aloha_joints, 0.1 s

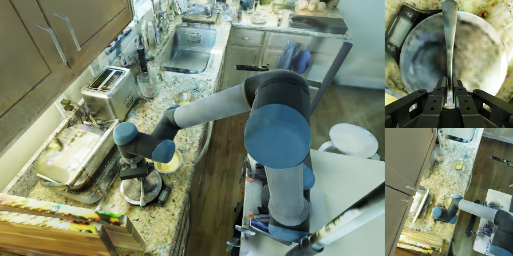R joints -187 -69 107 -128 -90 240, 572 65 59, 0 0 -100, 92 39 0, 7. Camera 267 448 873, 15 -64 -75, -97 -23 0
[-3.263, -1.207, 1.866, -2.227, -1.571, 4.191, 0.08]

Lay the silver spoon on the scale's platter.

[-3.263, -1.212, 1.863, -2.218, -1.571, 4.191, 0.24]
